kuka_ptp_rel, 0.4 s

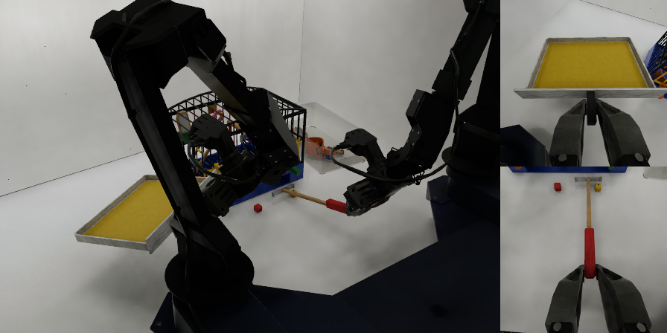R joints 93 2 62 125 -43 -42, 99 -85 86, 56 3 -83, 6 -100 0, 15. L joints -74 -18 67 49 69 -137, 169 222 169, 62 39 -68, 54 -84 0, 12. Camera -485 553 668, 72 -48 -50, -56 -83 0

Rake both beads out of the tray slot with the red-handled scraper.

R: PTP_REL {A1 6.57, A2 -1.73, A3 -1.80, A4 8.47, A5 -6.72, A6 3.19}
R: GRIP(0.0)
L: GRIP(0.0)
